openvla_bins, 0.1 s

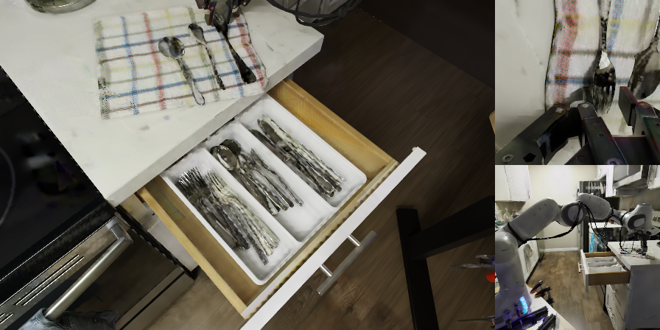R -56 -278 595, -26 38 89, -90 22 -37, 31. Camera 429, 0 -45 -89

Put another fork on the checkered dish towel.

129 135 120 128 127 126 41
